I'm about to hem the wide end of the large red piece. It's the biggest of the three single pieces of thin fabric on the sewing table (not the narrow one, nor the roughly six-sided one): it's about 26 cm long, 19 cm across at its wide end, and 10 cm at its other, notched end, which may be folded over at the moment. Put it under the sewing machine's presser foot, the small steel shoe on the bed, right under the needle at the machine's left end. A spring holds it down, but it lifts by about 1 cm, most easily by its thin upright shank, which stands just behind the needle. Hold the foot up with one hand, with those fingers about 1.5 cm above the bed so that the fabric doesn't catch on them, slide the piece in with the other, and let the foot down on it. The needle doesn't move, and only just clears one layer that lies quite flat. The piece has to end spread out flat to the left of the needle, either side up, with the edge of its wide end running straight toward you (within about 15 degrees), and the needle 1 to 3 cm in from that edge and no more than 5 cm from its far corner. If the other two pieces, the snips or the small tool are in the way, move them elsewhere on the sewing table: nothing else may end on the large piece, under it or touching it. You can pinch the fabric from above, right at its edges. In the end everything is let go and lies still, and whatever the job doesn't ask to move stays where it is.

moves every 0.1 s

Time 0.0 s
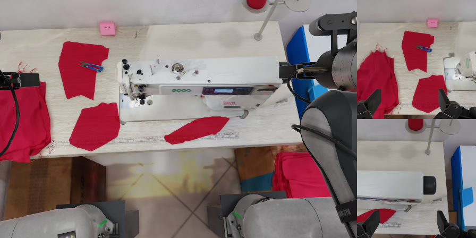C572 R577637325497589546600499507090e575587175 L410635315497589546600501505089e441585168

L500515500497503500488
L499530501493506501488
L498543501491508501491
L498536504492507501500
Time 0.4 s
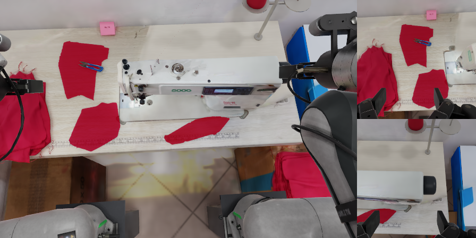C572 R577637325497589546600499507090e575587175 L410643314498591541600501501077e440583170

L497538506492508501489
L497540507491509501489
L498545507490511501491
L499536507492509501500
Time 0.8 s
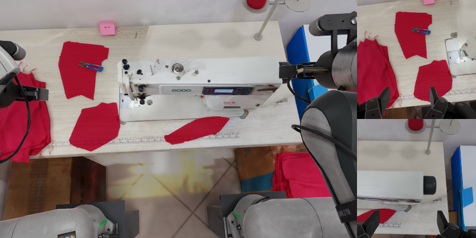C572 R577637325497589546600499507090e575587175 L409655313500595532600502494065e438576176

L500538507492509501488
L500540507492510501488
L499546507491511501491
L500537507493509501500
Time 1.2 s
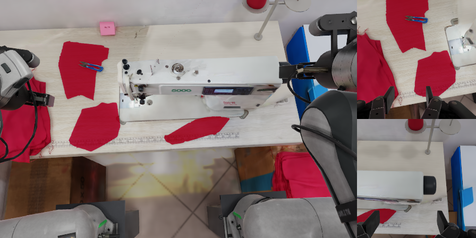C572 R577637325497589546600499507090e575587175 L409666314502597524599502486053e435570185

L499539507492508501489
L499541507492508501489
L499546507492508501491
L499537507493507501500
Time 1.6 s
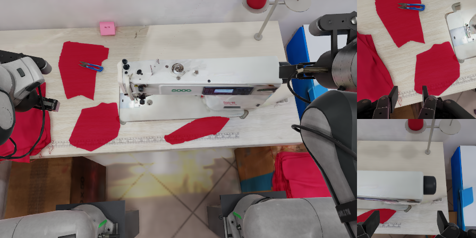C572 R577637325497589546600499507090e575587175 L409678314503599517598501480042e431564197

L499539506493506501494
L499541507494506501495
L498545508494506501495
L498537507495505501500
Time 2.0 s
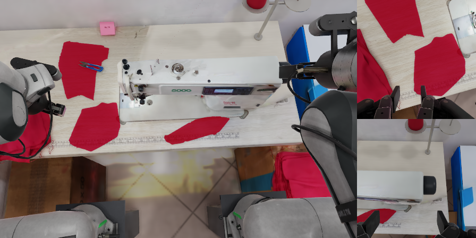C572 R577637325497589546600499507090e575587175 L409690314503599510597500476037e429559210

L498540507494504501500
L498542508495504502500
L498544509495504502500
L498538508496503502500
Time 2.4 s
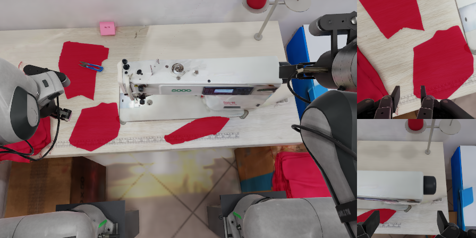C572 R577637325497589546600499507090e575587175 L409701314502600506597500474036e427558224

L498535508496503501493
L497530509497503501493
L498526509497502501495
L498523508
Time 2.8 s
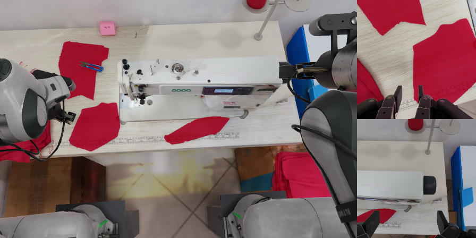C572 R577637325497589546600499507090e575587175 L408710314501600502596500473029e425558236

L499520508
L500516508
L500514507499501500500
L500512507
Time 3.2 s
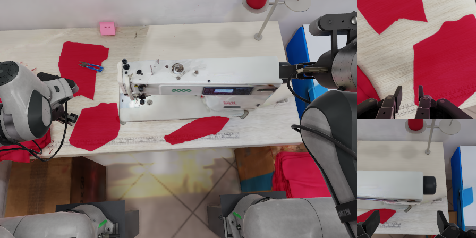C572 R577637325497589546600499507090e575587175 L408715314500600500596500473029e425559243

L501511507
L501511507
L501509507
L501506507
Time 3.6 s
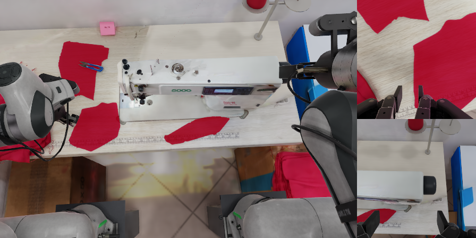C572 R577637325497589546600499507090e575587175 L408717314500600500596500473029e424560246

L501504507
L501502507
L502501506
L501501505
